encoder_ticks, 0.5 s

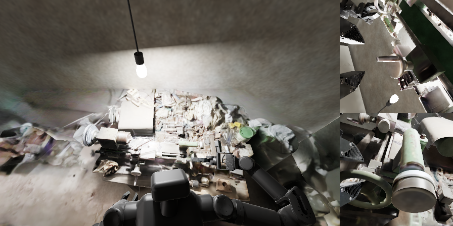R joints 84 -71 -79 -135 -137 46 -4, 298 -186 191, 31 76 -57, 17 -64 -75, 38. L joints 66 35 15 -108 111 67 -71, 120 227 158, 72 -53 45, 13 74 66, 51. Camera -47 -5 1161, 62 -3 -78, -6 -100 -1
3009,1240,1146,507,489,2567,1997,38,2798,2450,2221,816,3315,2810,1243,51

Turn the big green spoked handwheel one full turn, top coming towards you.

3004,1272,1161,473,567,2549,2049,15,2798,2450,2221,816,3315,2810,1243,50
